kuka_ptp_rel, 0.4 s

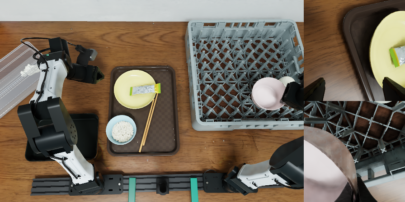R joints -39 96 87 -76 -13 -12, 270 -426 187, 22 11 -97, -43 -88 -20, 4. L joints 12 113 85 -52 30 25, 417 262 109, 28 -45 -85, -32 -88 36, 54. Camera 9 46 907, 35 -1 -94, -1 -100 0

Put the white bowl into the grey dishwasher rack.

R: PTP_REL {A1 -0.27, A2 -0.01, A3 -0.19, A4 0.09, A5 -0.32, A6 -0.20}
R: GRIP(0.0)
L: PTP_REL {A1 -8.35, A2 1.62, A3 -4.11, A4 3.57, A5 5.87, A6 27.40}
L: GRIP(60.8)
